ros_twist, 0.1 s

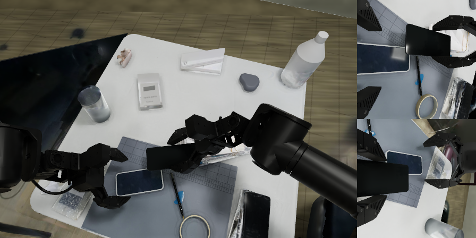R 387 98 74, -29 62 -73, 91 42 0, 74. L 285 198 53, 26 -51 -82, -89 -45 0, 108. Camera 172 10 759, 44 14 -89, 30 -95 0

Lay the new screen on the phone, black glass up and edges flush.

right_twist: {linear: {x: -0.168, y: 0.065, z: -0.019}, angular: {x: -0.08, y: -0.02, z: 0.07}}
right_gripper: {position: 0.067}
left_twist: {linear: {x: 0.000, y: 0.000, z: 0.000}, angular: {x: 0.00, y: 0.00, z: 0.00}}
left_gripper: {position: 0.108}
